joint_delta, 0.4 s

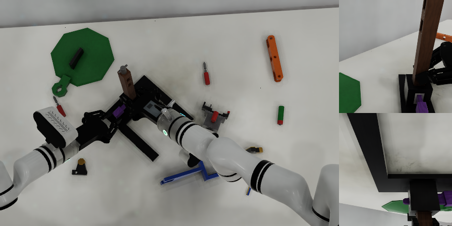R joints 38 118 -143 -53 -43 10 -90, 459 58 73, 65 57 -50, -66 75 0, 20. L joints -30 -100 155 38 -14 34 -41, 418 112 30, 54 -61 -58, -75 -67 0, 22. Camera 111 -3 1038, 29 -3 -96, -9 -100 0

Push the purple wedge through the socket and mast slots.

R498501502500497499500480 L502501501498501505500478
